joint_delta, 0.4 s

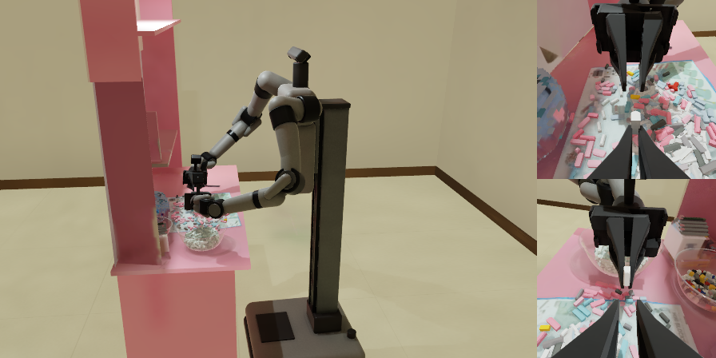R joints -22 46 -50 -79 32 -35 -58, 446 -56 135, -1 98 -21, 99 3 10, 13. L joints -2 38 -28 -96 16 -17 -60, 444 2 120, 4 -98 -21, -100 -3 -6, 5. Torso joints 659. Base. Camera 440 1812 850, -15 -93 -34, -99 16 0

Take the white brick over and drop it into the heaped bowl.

R426538455457393594577499 L499576511456516524505495 B500500500
